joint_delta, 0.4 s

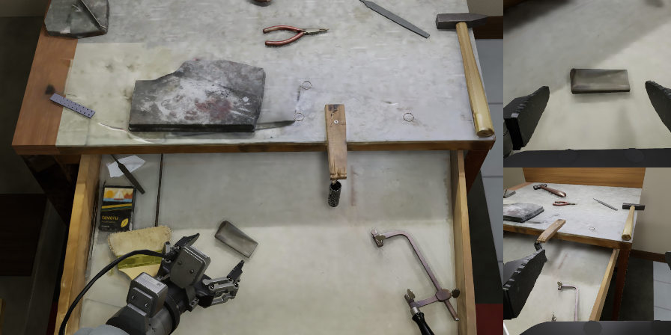R joints -100 62 72 133 41 -30 -27, 420 -316 159, 92 29 -25, 30 -96 -1, 100. L joints 59 -58 -3 -105 -23 32 2, 543 96 -85, 74 -39 -54, -51 -86 -9, 80. Camera 117 -9 859, 52 5 -85, 2 -100 -5

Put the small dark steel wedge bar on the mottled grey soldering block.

L460502545535480489480499
